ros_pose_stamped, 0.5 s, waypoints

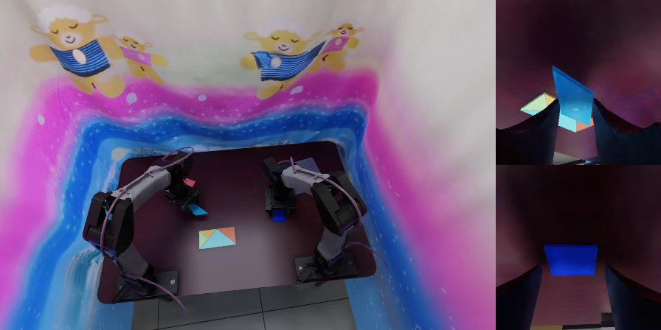R 213 -182 19, -1 -1 -100, -13 -99 1, 65. L 254 150 65, 0 -2 -100, 75 -67 1, 33. Camera -162 -41 1000, 53 -3 -85, -10 -100 -2
right_pose: {position: {x: 0.2133, y: -0.1821, z: 0.0194}, orientation: {x: 0.998, y: -0.064, z: -0.003, w: 0.003}}
right_gripper: {position: 0.0647}
left_pose: {position: {x: 0.2538, y: 0.1499, z: 0.0647}, orientation: {x: 0.913, y: 0.408, z: -0.002, w: 0.008}}
left_gripper: {position: 0.0326}

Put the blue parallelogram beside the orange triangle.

right_pose: {position: {x: 0.2133, y: -0.1821, z: 0.0193}, orientation: {x: 0.998, y: -0.064, z: -0.003, w: 0.004}}
right_gripper: {position: 0.0656}
left_pose: {position: {x: 0.2332, y: 0.0478, z: 0.0633}, orientation: {x: 0.912, y: 0.409, z: 0.000, w: 0.010}}
left_gripper: {position: 0.0273}
